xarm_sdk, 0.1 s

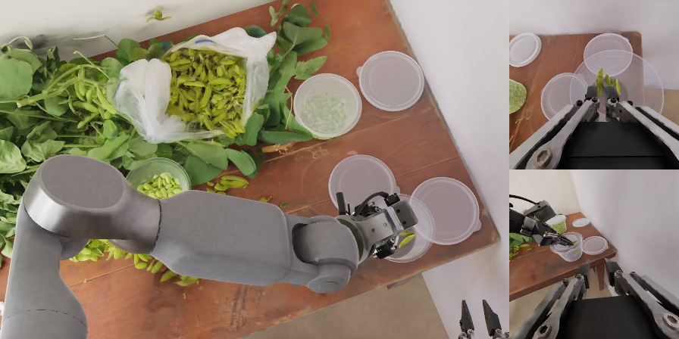R 232 -338 116, 87 0 -49, 0 -100 0, 30. L 392 -242 44, 36 -52 -78, -90 -42 -13, 11. Camera 103 6 1284, 29 -1 -96, -2 -100 0
right.set_servo_cartesian([232.4, -338.5, 115.8, -179.8, -60.4, 0.0])
right.set_gripper_position(292)
left.set_servo_cartesian([391.5, -242.1, 44.1, -170.5, -37.8, -70.8])
left.set_gripper_position(103)

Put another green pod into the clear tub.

right.set_servo_cartesian([232.5, -338.6, 115.8, -179.7, -60.4, 0.0])
right.set_gripper_position(289)
left.set_servo_cartesian([391.5, -242.2, 39.2, -170.3, -37.8, -71.1])
left.set_gripper_position(82)
